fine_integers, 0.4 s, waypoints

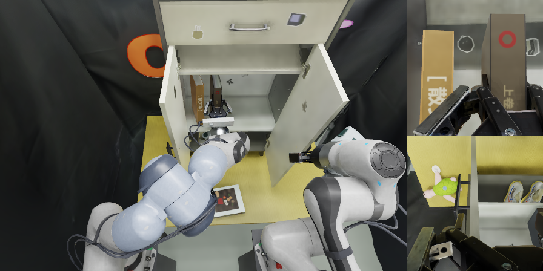R 249 -359 636, 46 2 -89, -1 100 2, 88. L 642 -81 518, 96 2 26, 2 -100 1, 38. Camera -87 -12 1343, 53 0 -85, -3 -100 -2
24863,-35916,63631,-56,26595,263,8800,64218,-8052,51758,-19018,-315,-24931,3827

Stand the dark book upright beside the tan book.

24865,-35918,63644,-58,26593,283,8716,64963,-7849,50137,-19127,-200,-25136,0
